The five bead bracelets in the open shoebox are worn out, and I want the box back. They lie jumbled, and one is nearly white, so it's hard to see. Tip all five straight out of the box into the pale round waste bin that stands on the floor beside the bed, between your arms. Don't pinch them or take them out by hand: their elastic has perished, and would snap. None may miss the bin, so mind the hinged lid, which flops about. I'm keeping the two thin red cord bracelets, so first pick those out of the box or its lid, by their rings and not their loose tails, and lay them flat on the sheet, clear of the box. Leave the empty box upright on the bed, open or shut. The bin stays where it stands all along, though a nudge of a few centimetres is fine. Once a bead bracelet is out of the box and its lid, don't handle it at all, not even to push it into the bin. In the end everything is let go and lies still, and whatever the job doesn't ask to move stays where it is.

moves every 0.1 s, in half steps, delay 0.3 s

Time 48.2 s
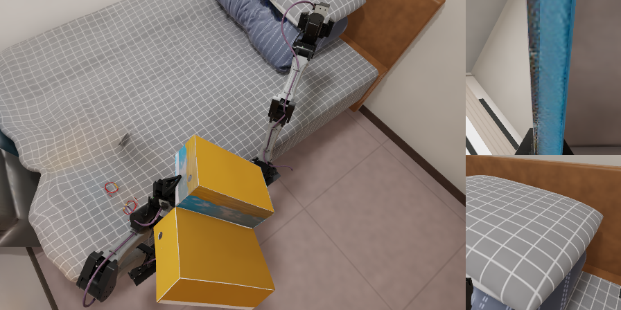C568 R595706499540510591592502460090 L461710314566437541573567486005

L615502569483546542496
L630514575478550548496
L643528567475550553496
L653538561472550556496
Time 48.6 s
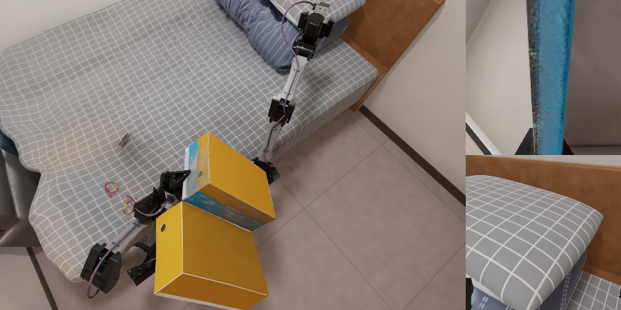C568 R595706499540510591592502460090 L470708319577445531563574477005

L659544539475548556496
L658546526478546555496
L649548505482542553496
L641550492486538554496
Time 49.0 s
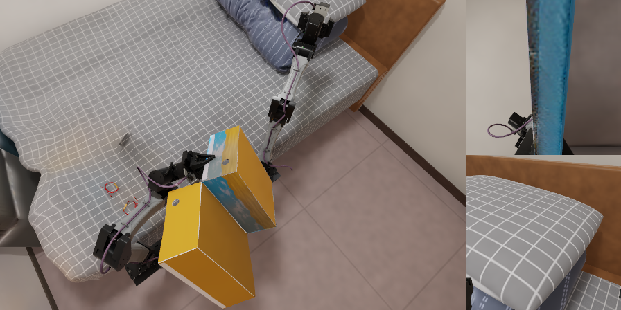C568 R595706499540510591592502460090 L491707330593465514538583460005

L613556482481532551496
L589560478477528550496
L546576491457518550496
L513582502441508552496
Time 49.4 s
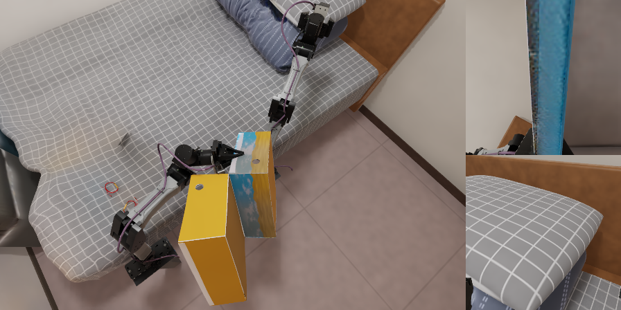C568 R595706499540510591592502460090 L515707331599486496510587452005

L478588517426498548496
L457586526419488545496
L431586542414478542496
L416580546413472539496
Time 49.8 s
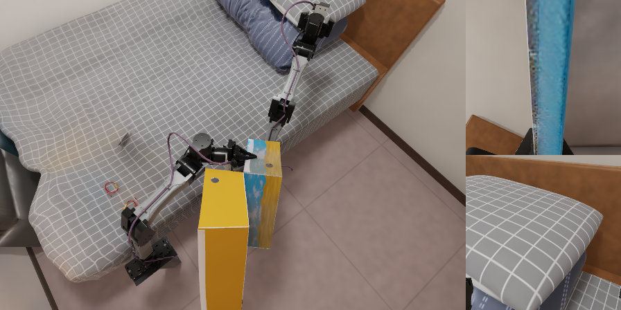C568 R595706499540510591592502460090 L523712330599505490490579439005

L399574542417466534496
L387564535421462532496
L373560527430460529496
L363556521437460527496
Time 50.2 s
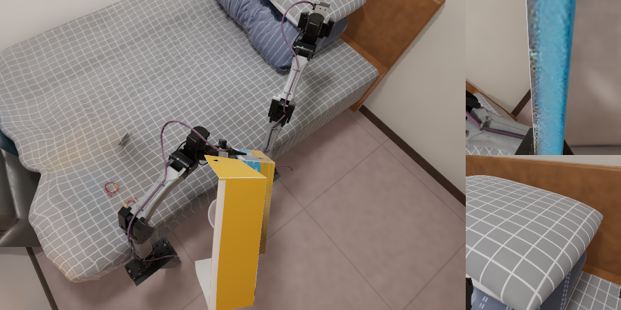C568 R595706499540510591592502460090 L513724339597524501488550414005

L359558513445462525496
L359562508451466524496
L361564502455468522496
L362564498456470520496
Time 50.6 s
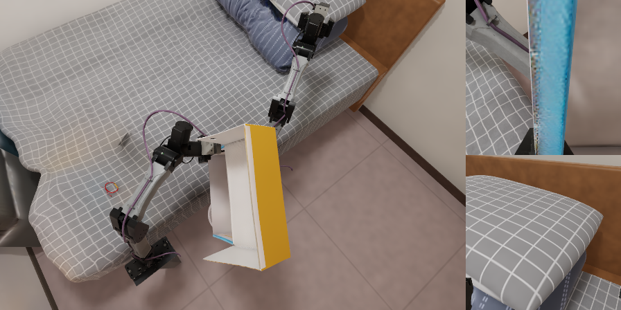C568 R595706499540510591592502460090 L492734350589542517507524403005

L363552489458470514496
L365542483460470511496
L367538477459468506496
L368536475456466500496
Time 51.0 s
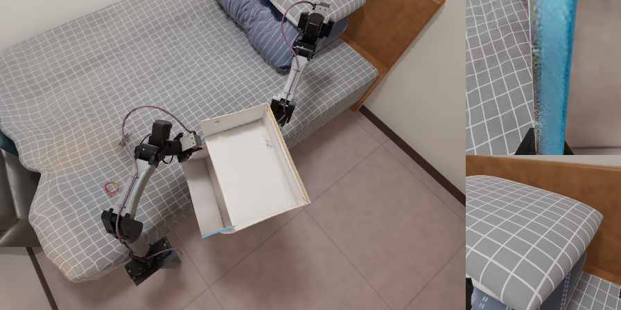C568 R595706499540510591592502460090 L468745357575559529529509405005

L372536470450460494496
L374534470446454489496
L389532470444448482496
L399532473443444480496
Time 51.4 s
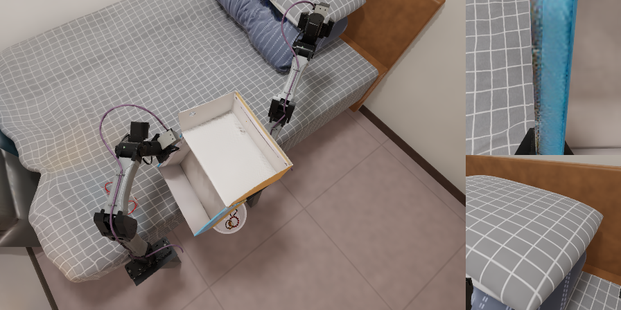C568 R595706499540510591592502460090 L442752359560572535552499414005

L417536475442440478496
L427538475440440477496
L440538474442438478496
L446536472442436481496
